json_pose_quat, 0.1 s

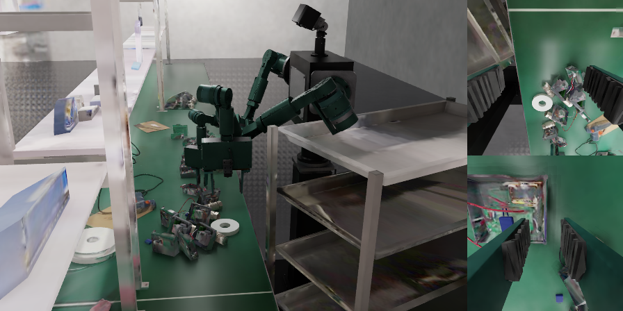R 418 -145 63, 1 0 -100, -88 48 -1, 29. L 358 464 299, 0 -1 -100, 100 -1 0, 80. Camera 473 1775 891, -10 -93 -34, -99 10 0
{"right": {"position": [0.418, -0.145, 0.063], "rotation": [0.005, -0.512, 0.859, -0.002], "gripper": 0.029}, "left": {"position": [0.358, 0.464, 0.299], "rotation": [0.002, 0.710, 0.704, -0.004], "gripper": 0.080}}

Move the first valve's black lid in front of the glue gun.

{"right": {"position": [0.416, -0.147, 0.042], "rotation": [0.010, -0.510, 0.860, 0.001], "gripper": 0.028}, "left": {"rotation": [0.003, 0.711, 0.704, -0.003]}}
